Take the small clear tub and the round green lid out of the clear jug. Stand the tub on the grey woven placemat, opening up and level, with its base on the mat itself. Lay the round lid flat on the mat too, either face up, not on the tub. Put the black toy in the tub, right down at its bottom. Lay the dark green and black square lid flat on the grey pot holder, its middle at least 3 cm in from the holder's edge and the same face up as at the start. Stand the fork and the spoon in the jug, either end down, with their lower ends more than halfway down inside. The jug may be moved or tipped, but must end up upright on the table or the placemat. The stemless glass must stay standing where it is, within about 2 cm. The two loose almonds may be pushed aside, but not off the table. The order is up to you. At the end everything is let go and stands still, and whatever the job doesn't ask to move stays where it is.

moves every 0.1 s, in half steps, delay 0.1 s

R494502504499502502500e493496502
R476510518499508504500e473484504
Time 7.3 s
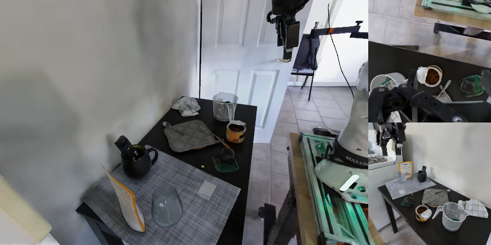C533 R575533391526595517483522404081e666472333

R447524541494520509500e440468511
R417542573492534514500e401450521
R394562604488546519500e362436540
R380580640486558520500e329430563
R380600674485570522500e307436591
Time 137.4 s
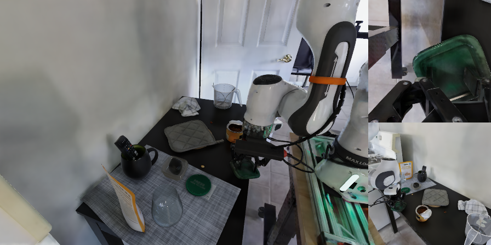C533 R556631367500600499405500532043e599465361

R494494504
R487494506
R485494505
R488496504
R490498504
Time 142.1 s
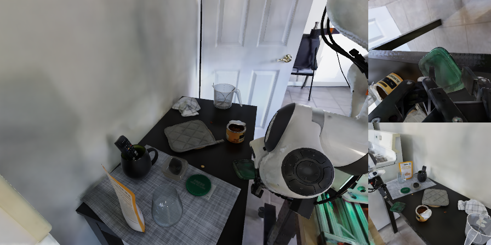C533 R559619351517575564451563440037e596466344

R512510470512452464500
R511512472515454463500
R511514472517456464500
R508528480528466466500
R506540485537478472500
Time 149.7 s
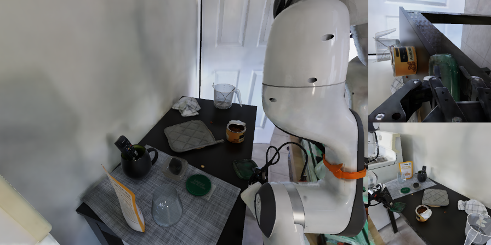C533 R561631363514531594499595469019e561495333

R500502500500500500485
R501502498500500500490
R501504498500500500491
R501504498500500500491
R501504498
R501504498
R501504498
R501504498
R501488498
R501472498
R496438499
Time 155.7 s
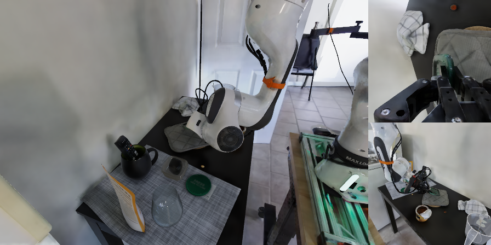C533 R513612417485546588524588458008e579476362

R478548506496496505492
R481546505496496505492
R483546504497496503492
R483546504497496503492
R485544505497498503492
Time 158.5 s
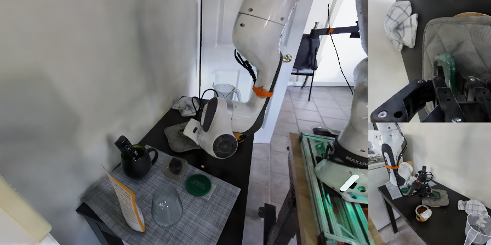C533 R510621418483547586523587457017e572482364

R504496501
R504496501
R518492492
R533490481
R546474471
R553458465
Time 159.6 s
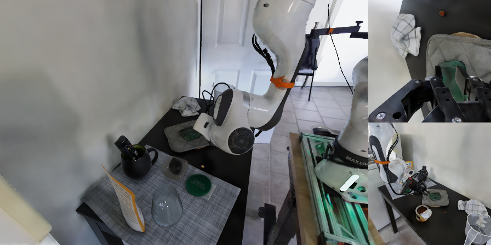C533 R519610412484548586522587456026e583473359

R516424491501496498540
R513464494501496498540
R510486496501498496532
R506496496501498496523
R501496498501498496514
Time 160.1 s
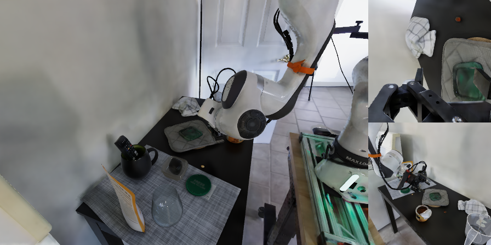C533 R522599411483547587521588457071e595466356

R498494499501498496505
R497494501
R499494502
R499494504
R500496504
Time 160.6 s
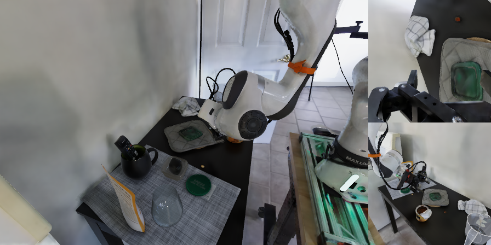C533 R521599410483547586523587457081e595466356

R500498504
hold
hold
hold
hold
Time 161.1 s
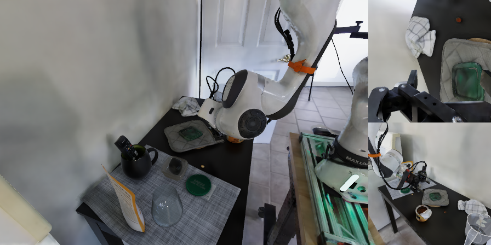C533 R522599411483547586523587457081e596466356

hold
hold
hold
hold
hold
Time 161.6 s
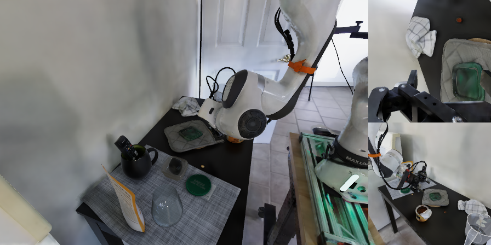C533 R522598411483547587523587457081e596466356

hold
hold
hold
hold
hold
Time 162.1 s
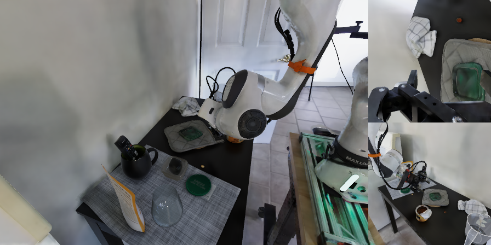C533 R522598411483547587523587457081e596466356

done
